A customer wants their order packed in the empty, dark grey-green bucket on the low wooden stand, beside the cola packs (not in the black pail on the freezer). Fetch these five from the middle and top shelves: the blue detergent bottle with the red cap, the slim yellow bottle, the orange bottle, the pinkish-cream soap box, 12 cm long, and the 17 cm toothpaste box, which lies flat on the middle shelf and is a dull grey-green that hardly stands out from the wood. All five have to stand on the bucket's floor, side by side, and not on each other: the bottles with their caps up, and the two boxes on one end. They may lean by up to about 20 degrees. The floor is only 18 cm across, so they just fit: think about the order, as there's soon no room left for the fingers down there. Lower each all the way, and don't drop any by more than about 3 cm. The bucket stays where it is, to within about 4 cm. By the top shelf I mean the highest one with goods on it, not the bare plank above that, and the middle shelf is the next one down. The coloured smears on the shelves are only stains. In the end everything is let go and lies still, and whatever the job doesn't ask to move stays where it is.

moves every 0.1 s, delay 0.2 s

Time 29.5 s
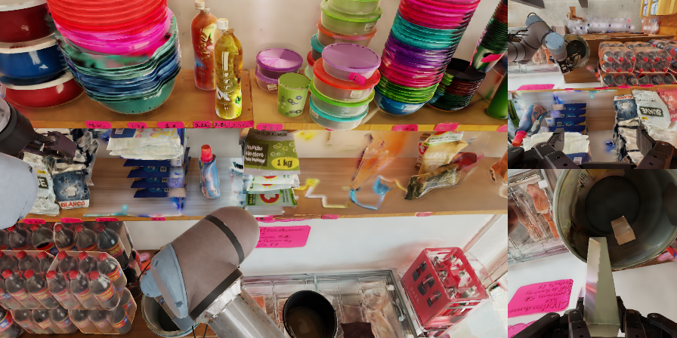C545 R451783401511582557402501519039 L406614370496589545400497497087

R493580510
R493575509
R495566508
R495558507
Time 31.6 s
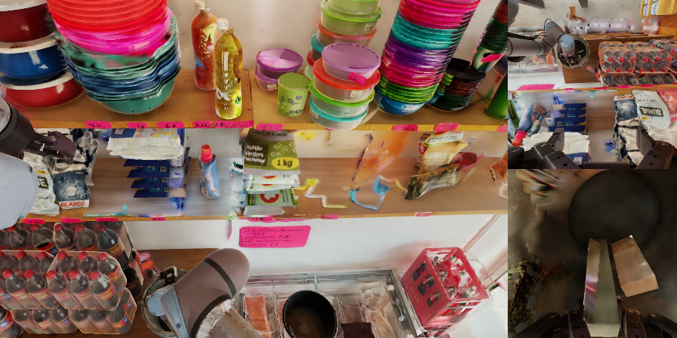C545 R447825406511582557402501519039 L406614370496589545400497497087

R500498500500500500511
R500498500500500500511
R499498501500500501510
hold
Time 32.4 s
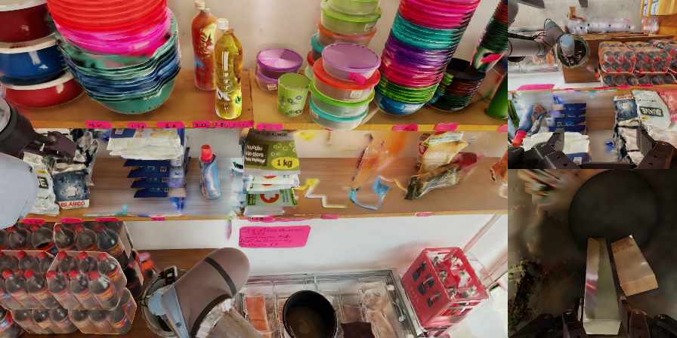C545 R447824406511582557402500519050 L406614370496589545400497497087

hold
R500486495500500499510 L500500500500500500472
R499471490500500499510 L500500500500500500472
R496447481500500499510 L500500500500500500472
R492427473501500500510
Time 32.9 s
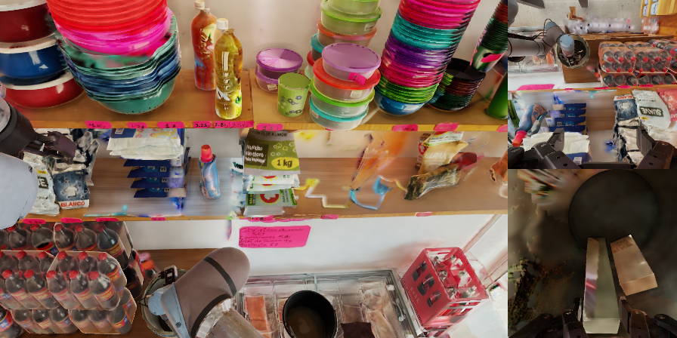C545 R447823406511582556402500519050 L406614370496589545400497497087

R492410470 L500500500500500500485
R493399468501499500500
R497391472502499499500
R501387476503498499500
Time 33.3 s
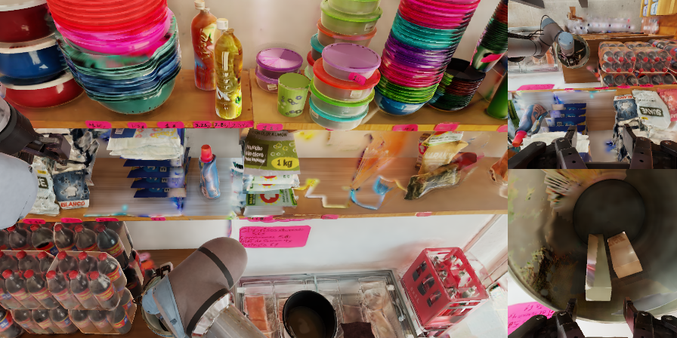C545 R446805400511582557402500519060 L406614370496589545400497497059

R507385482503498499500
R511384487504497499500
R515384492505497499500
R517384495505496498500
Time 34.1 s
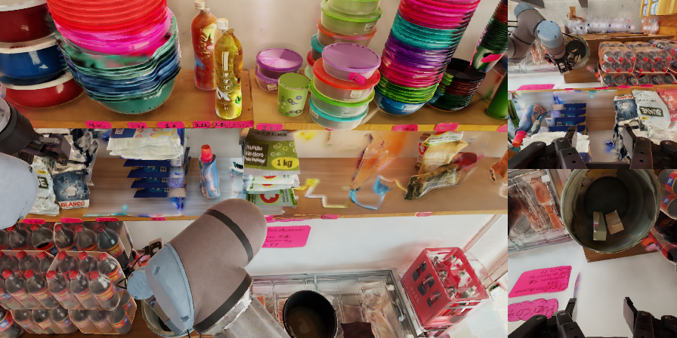C545 R450749394509577563401500514060 L406614370496589545400497497059

R526385506507496499500
R527385506507495499500
R528385507507495499500
R528386507508495499500
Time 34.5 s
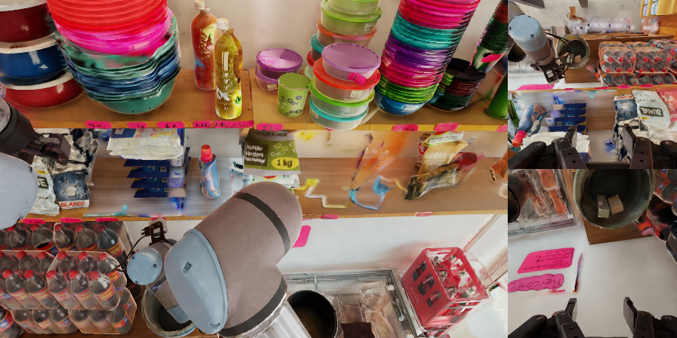C545 R455721396507573568401500511060 L406614370496589545400497497059

R529386508508495499500
R529386508508495499500
R530386508508495499500
R530386508509495499500
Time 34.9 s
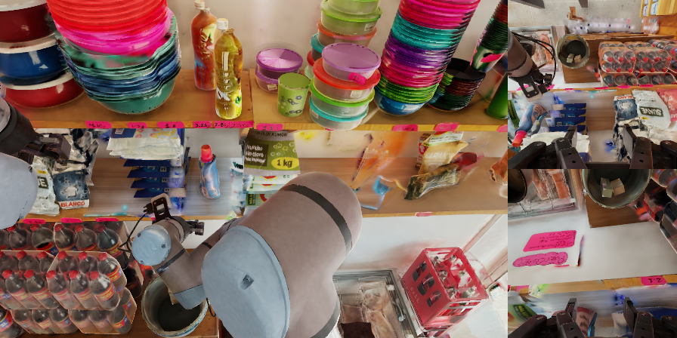C545 R462693398504569572400499507060 L406614370496589545400497497059

R530386507509495499500
R530386507509495499500
R530386507509495499500 L511507507503500500500
R530386507509495500500 L523514514506500500500
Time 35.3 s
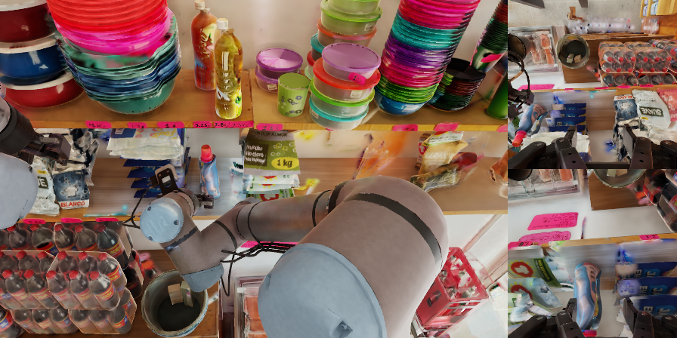C545 R468666401501563578400499503060 L406614370496589545400497497059

R530385508509495500500 L542526525511499499500
R530385508509495500500 L557535533514499499500
R530385508510495500500 L570543540518498499500
R530385507510494500500 L579548544520498499500
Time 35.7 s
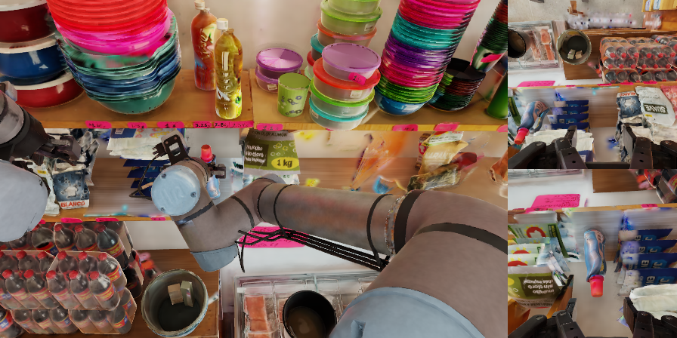C545 R476638403498557582400499498060 L412618374496587550400498496059

R530384507510494500500 L585551545522498499500
R530384507510494500500 L589553545523497499500
R531384507510494500500 L591554543523497499500
R531384507510495500500 L591554542524496499500
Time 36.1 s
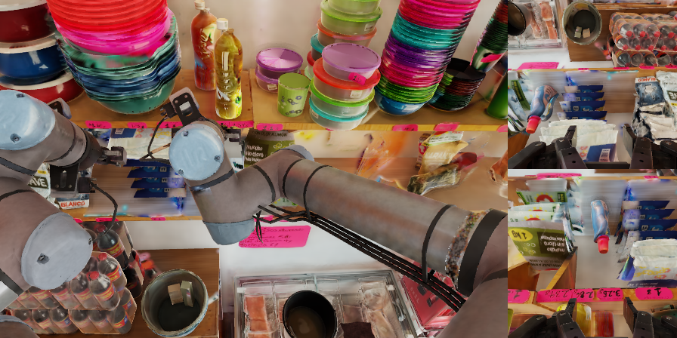C545 R483611405494550586400499493060 L431630386495577564400498494059

R529391506510495500500 L592554540524495500500
R527397506509495499500 L592554539525495500500
R523413505508496499500 L590555539526494501500
R520426505507496499500 L589556540527493501500
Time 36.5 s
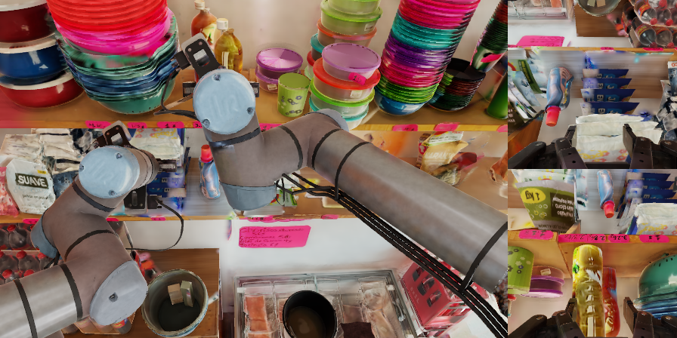C545 R490584407490543590401499489060 L452643398492563577400499490059

R514449503505497500500 L575553543527491502500
R509468502503498500500 L563550546526490502500
R505482501 L542541546523489503500
R502491501 L525533546520488504500
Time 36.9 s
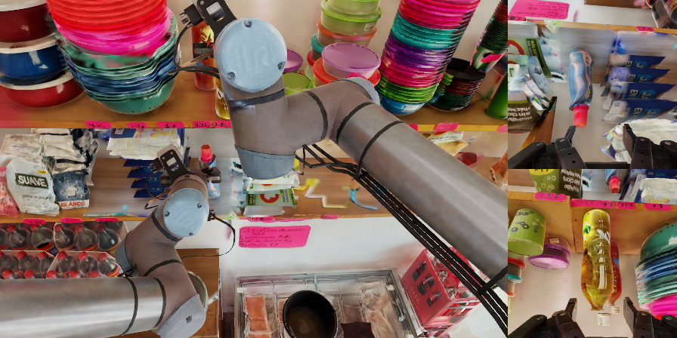C545 R494568409487538592401500486060 L472655409485544588401500484059

R501496500 L512523534514491503500
R500498500 L504515523509493502500
L500508513505496501500
L499504507503498501500
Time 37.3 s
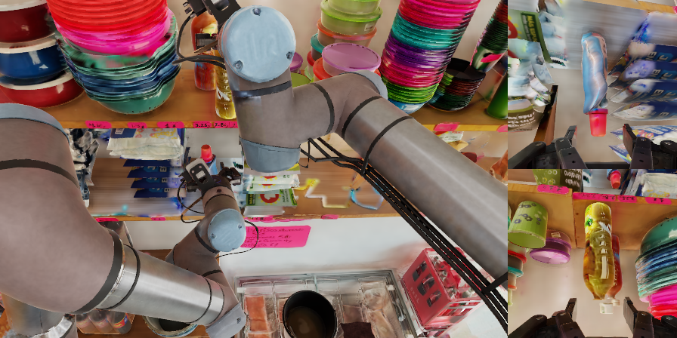C545 R494565409486538592401500485060 L478662419477530593403500476059

L499502503
hold
hold
hold
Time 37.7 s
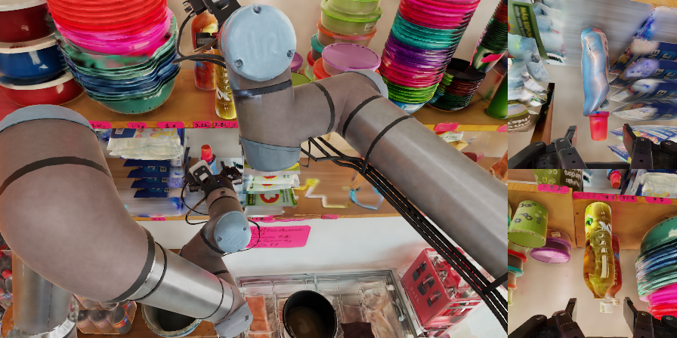C545 R494565409486538592401500485060 L478664420475527593403500474059

hold
hold
hold
L497500512498500499500
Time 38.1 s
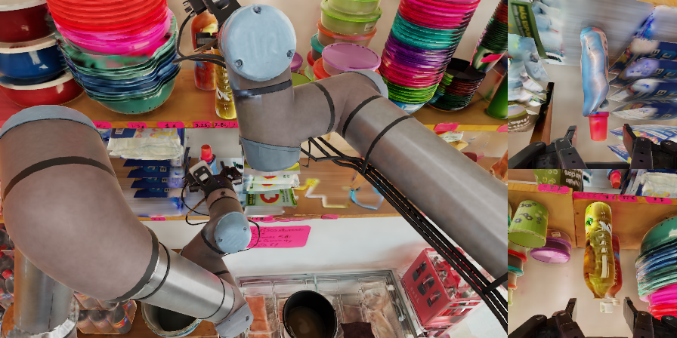C545 R494565409486538592401500485060 L478664421475527593403500474059

L494500524497500499500
L491500537496500499500
L489501546496500499500
L490501545
L490500542
L492500535
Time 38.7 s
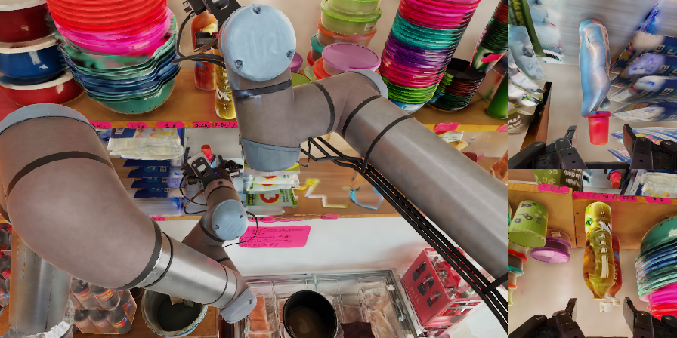C545 R494565409486537592401500485060 L476664429475530592404500474059

L493500529
L496500520
L497500513
L499501507
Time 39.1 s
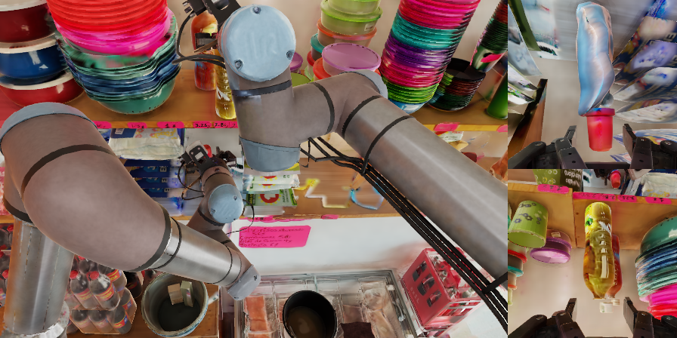C545 R494565409486538592401500485060 L473664437475531592404500474059

L499501503
L500501502
hold
hold
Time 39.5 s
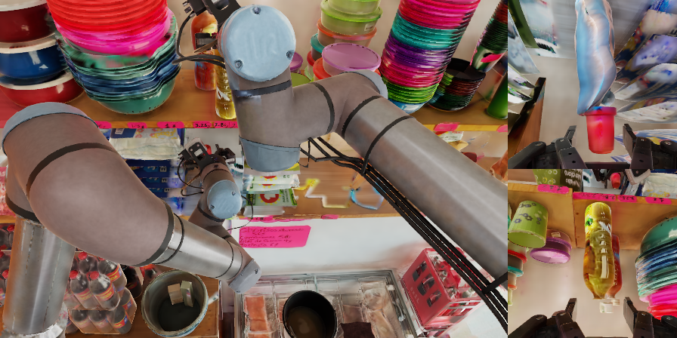C545 R494565409486538592401500485060 L473664439475531592404500474059

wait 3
L500500499500500500460
L500499499500500500460
L500499499500500500460
hold
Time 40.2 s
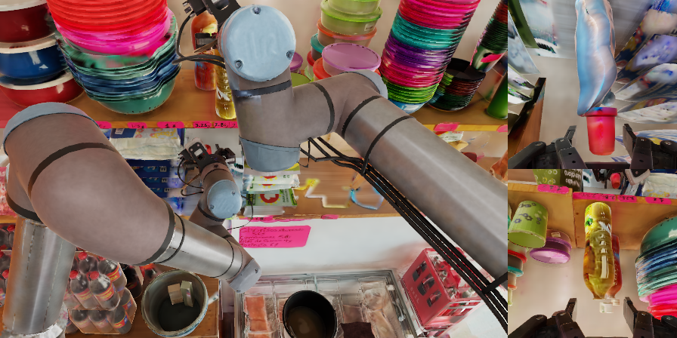C545 R494565409486538592401500485060 L473664439475531592404500474059

L500499499500500500460
L500499499500500500466
L500499500500500500466
L500499500501500500466
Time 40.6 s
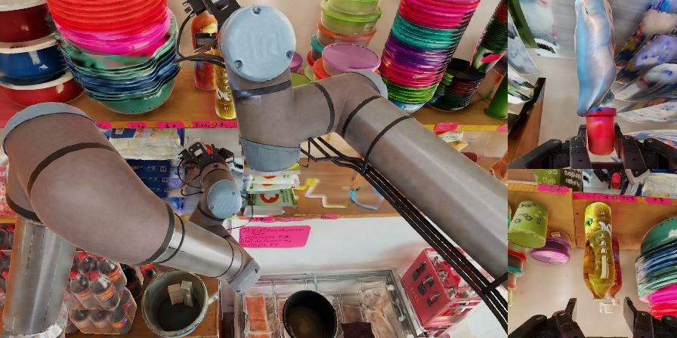C545 R494565409486538592401500485060 L473664439475531592404500474034

hold
hold
hold
hold
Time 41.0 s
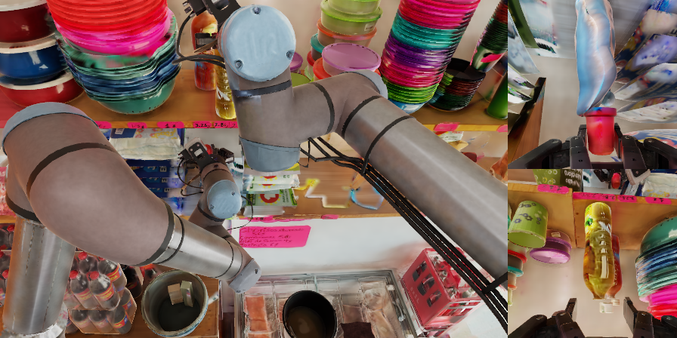C545 R494565409486538592401500485060 L473663439475531592404500474034

hold
hold
hold
hold
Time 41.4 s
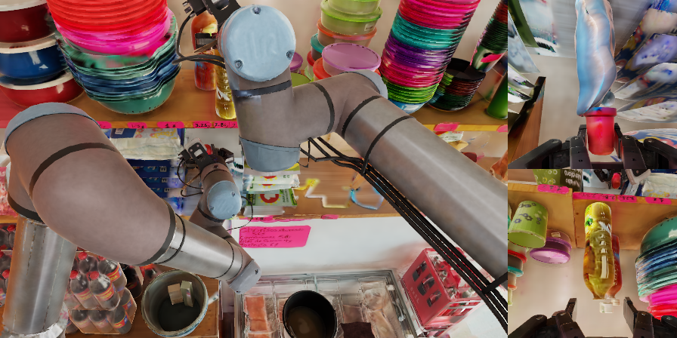C545 R494565409486538592401500485060 L473664439475530592404500474034

hold
L503494492
L505488483
L510487461
L513489442
L517493421
L520496407
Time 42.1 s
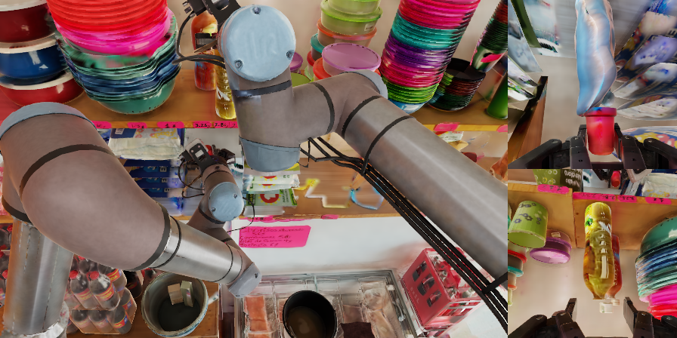C545 R494565409486538592401500485060 L475661434475531592404500474034

L520498406
L519498410
L514505422500499500490
L510511432500497500490
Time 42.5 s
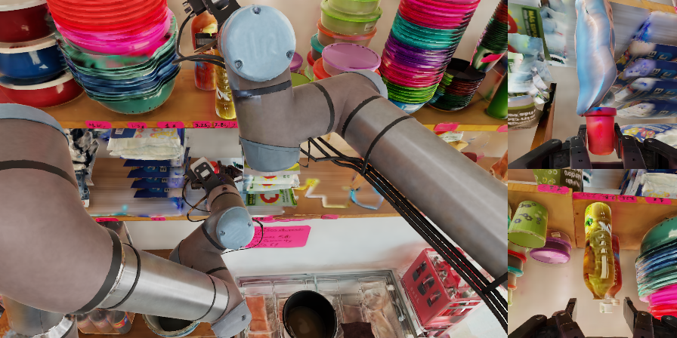C545 R494565409486538592401500485060 L481661412475531592404500473034

L504524442500494500490
L499535448500490500490
L492553453500486501490
L488567456501482501490
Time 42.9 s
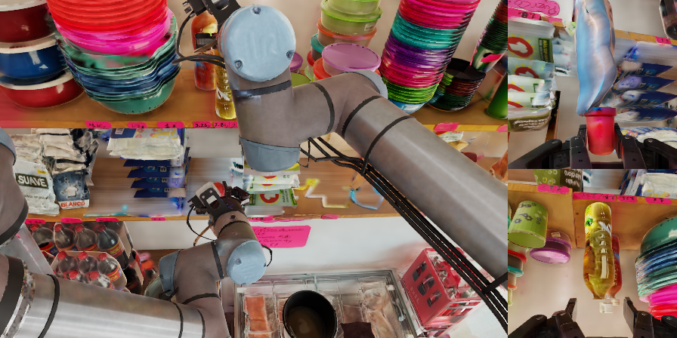C545 R494565409486538592401500485060 L485664396472532591404500470034

L483583464501482501490
L478596472502482501490
L475602488501487501490
L472605501501492501490
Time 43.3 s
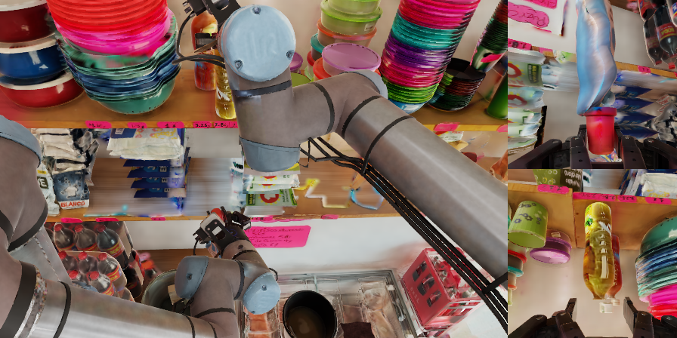C545 R494565409486538592401500485060 L483679388461532586409500459034

L473595513500499500490
L472585521500503500490
L476569525500506500490
L478556527500508500490
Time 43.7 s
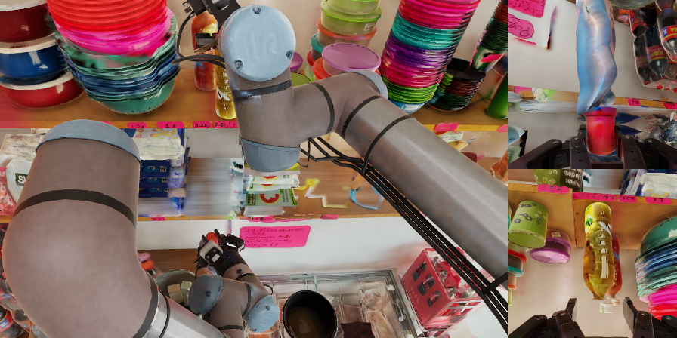C545 R494565409486538592401500485060 L477706387455532584412500453034

L480545527500509501490
L482537526500509501490
L482531525500509501490
L481528524500509501490
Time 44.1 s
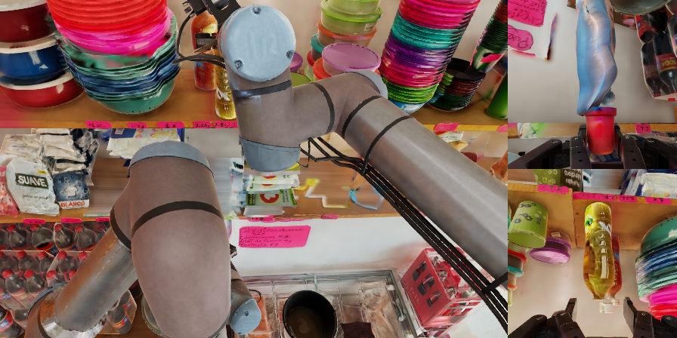C545 R494565409486538592401500485060 L473720394461532586409501459034

L480525523500510501490
L480524522501510500490
L477524521501512500490
L475524520501513500490
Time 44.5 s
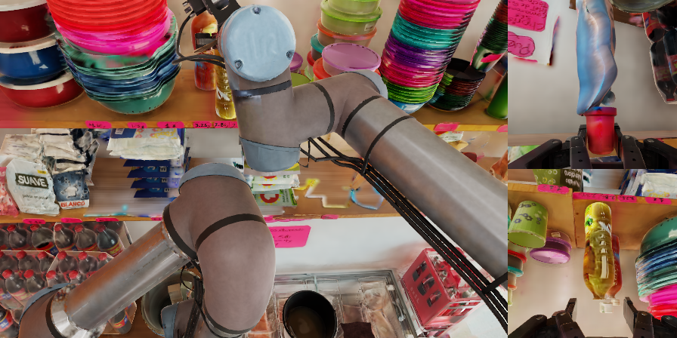C545 R494565409486538592401500485060 L470727399468532589406500466034

L469527517501516501490
L463528516501518501490
L451533511501523501490
L441537508502528500490
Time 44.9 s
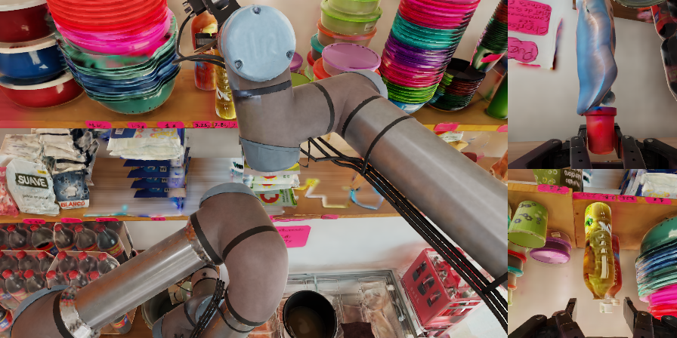C545 R494565409486538592401500485060 L464734404478532592403500477034

L433539500502532500490
L428539492503534500490
L429536482503533500490
L431533473503531501490
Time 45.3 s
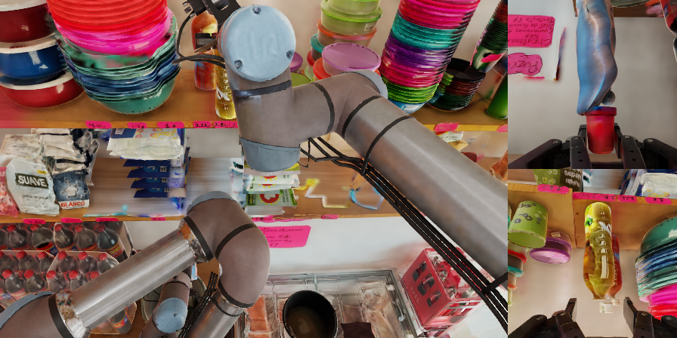C545 R494565409486538592401500485060 L449744406500534594400501500034

L440528466503526501490
L448524462503521501490
L459519463502516500490
L467516466501512500490
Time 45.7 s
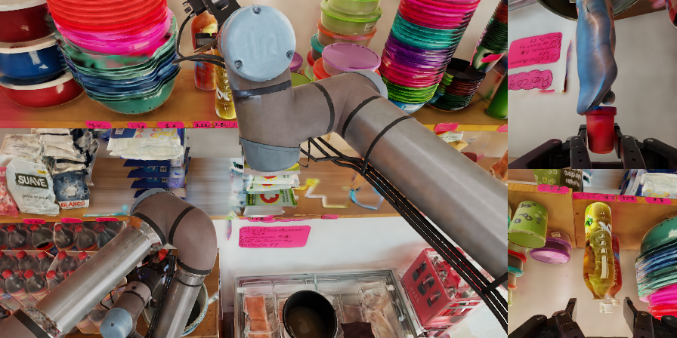C545 R494565409486538592401500485060 L434752400523532592403500524034

L478511475501508500490
L486506483500505500490
L493503490
L496501495
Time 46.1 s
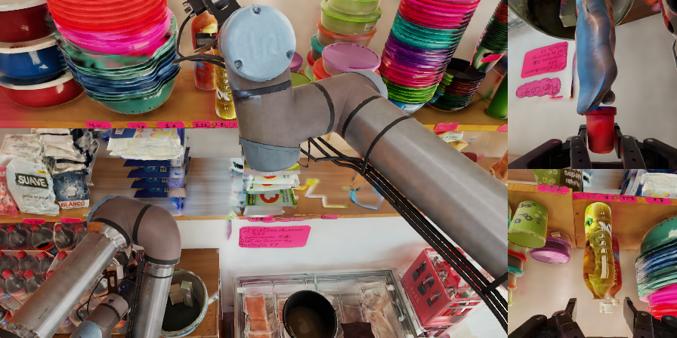C545 R494565409486538592401500485060 L426756392532531590406500533034

L498500497
hold
hold
hold
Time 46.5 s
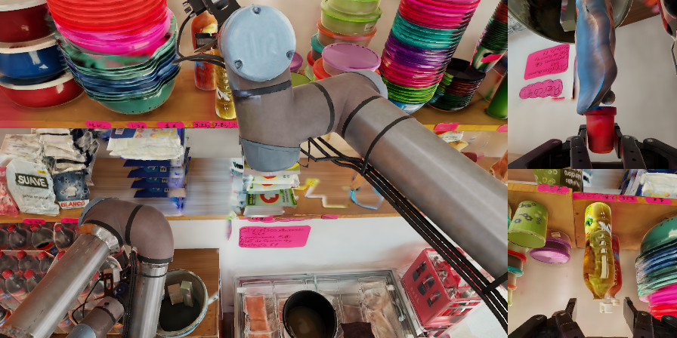C545 R494565409486538592401500485060 L426756391533531589406500534034

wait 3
L502513501
L504527502
L506547503
L507564504
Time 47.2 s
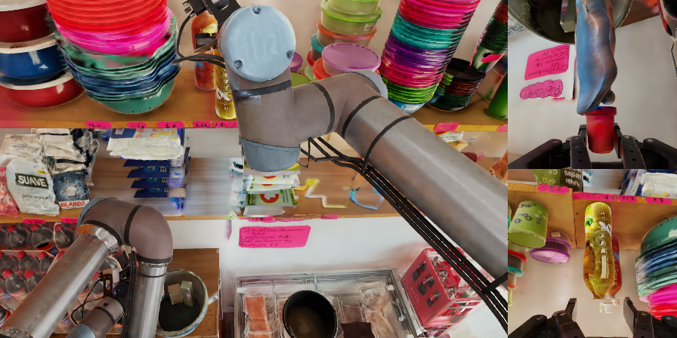C545 R494565409486538592401500485060 L425758391533531589406500534034

L507575504
L506582504
L505583503
L504583503
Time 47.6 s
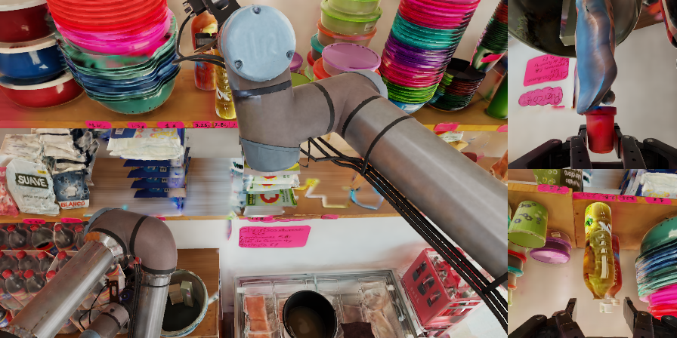C545 R494565409486538592401500485060 L427773392533531589406500534034

L503576503
L502569503
L502559503
L501552504
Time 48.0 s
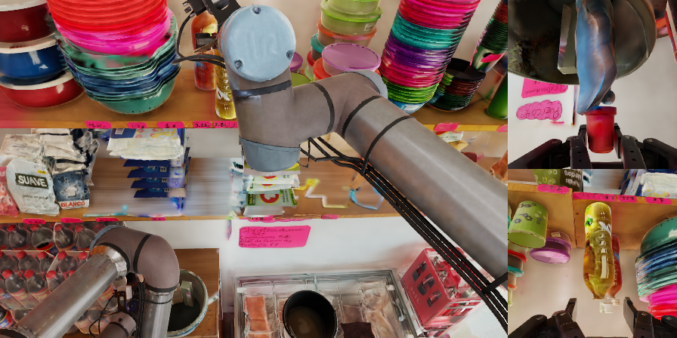C545 R494565409486538592401500485060 L428792392533531589406500534034

L498542506
L496534509
L493526511
L492521512
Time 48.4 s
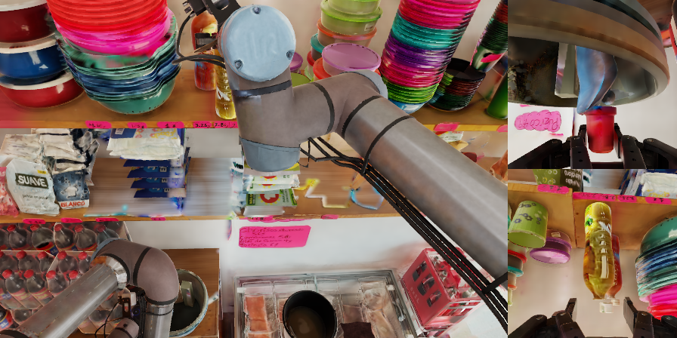C545 R494565409486538592401500485060 L428804393533531589406500534034

L492517512
L492514511
L494510509
L496507506
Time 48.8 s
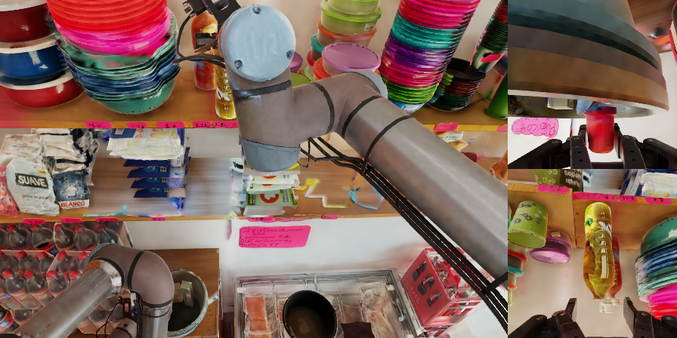C545 R494565409486538592401500485060 L426809396533531589406500534034

L498504504
L499502503
L500501502
hold
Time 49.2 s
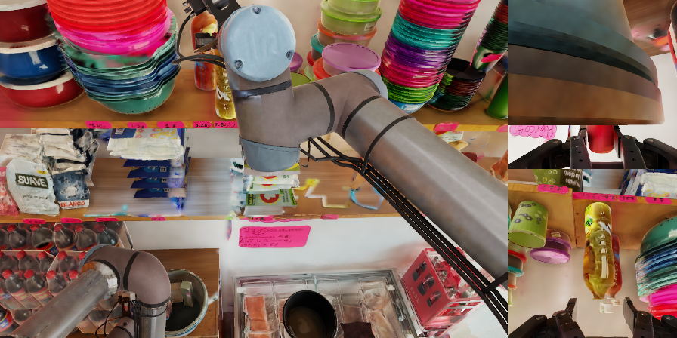C545 R494565409486538592401500485060 L425810397533531589406500534034

hold
hold
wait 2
L500500500501500500521
L500499500501500500521
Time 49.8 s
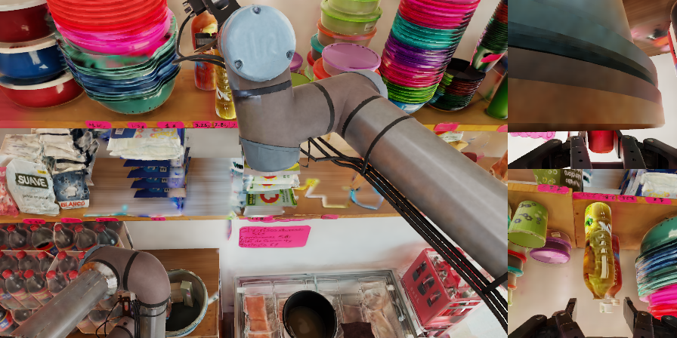C545 R494565409486538592401500485060 L425810397533532589406500534034

L500499500501500500521
L500500499500500500521
L500500499500500500518
hold
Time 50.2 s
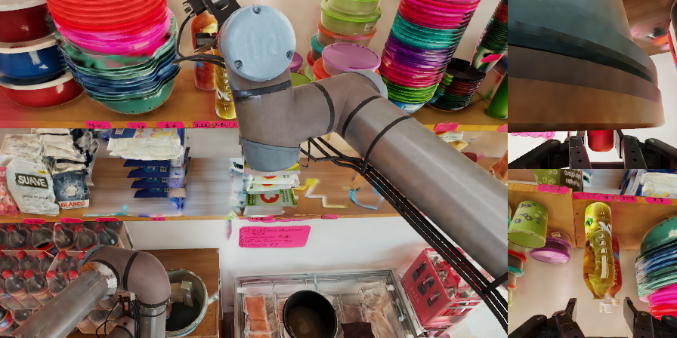C545 R494565409486538592401500485060 L425810397533531589406500534051

hold
hold
R495499512 L494494486
R489498524 L489488473
R484497539 L485473463
